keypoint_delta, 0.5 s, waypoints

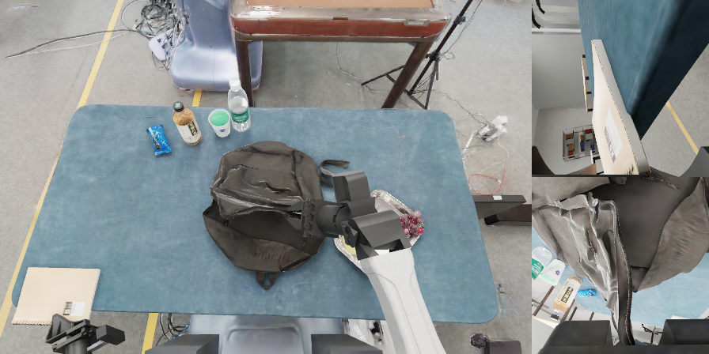R 39 631 179, -49 82 30, -15 26 -95, 11. L -580 882 -58, -44 30 84, 13 95 -27, 49. Camera 885, -1 92 39, 100 1 0

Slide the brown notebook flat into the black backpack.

R501500500496502490500497510 L499483501494445516509539489
